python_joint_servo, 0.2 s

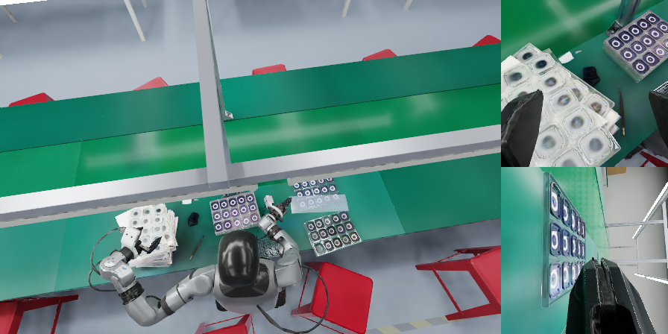R joints -40 -11 38 22 15 75 -68, 347 -213 71, 69 -71 -16, 2 -20 98, 1. L joints 52 68 92 -5 -45 46 -81, 162 348 283, 72 -40 -57, -47 -88 3, 80. Camera -83 -34 1235, 47 0 -88, -4 -100 -2
right.servo_j([-0.705, -0.185, 0.656, 0.387, 0.259, 1.306, -1.190])
right.gripper.move(0.001)
left.servo_j([0.916, 1.181, 1.612, -0.095, -0.781, 0.802, -1.411])
left.gripper.move(0.080)

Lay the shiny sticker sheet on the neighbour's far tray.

right.servo_j([-0.740, -0.263, 0.726, 0.422, 0.258, 1.230, -1.089])
right.gripper.move(0.000)
